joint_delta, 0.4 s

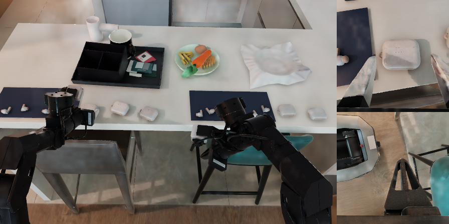R joints 24 129 -118 62 25 -52, 371 -86 66, 9 49 -87, 99 -16 1, 0. L joints 1 128 -75 -15 -4 2, 544 324 37, 83 -7 -55, -9 -100 -1, 73. Camera 5 15 751, 61 2 -79, 6 -100 2

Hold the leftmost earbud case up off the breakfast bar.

R500500501500500500500 L498533510467501501496
